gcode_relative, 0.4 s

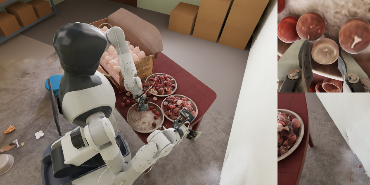R 458 -344 288, 93 25 -27, 26 -97 -3, 126. L 364 43 24, 31 -16 -94, -88 32 -34, 29. Camera 3 -717 1123, 25 61 -75, 93 -38 0

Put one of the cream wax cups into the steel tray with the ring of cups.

T2 G91 G1 X-16.1 Y9.0 Z50.5 A0.0 B0.0 C0.0 S9.6
